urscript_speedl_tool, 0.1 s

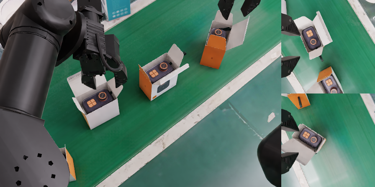R 258 732 615, -3 100 2, 97 2 23, 48. L -86 731 397, -2 100 8, 100 1 10, 47. Camera 954, 0 89 45, 100 0 0

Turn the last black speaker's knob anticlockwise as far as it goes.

speedl(in_tool([-0.034, 0.017, -0.037, 0.00, 0.00, 0.00]), a=5) # right
rq_move(102) # right
speedl(in_tool([-0.033, 0.016, -0.029, 0.02, -0.02, 0.04]), a=5) # left
rq_move(103) # left
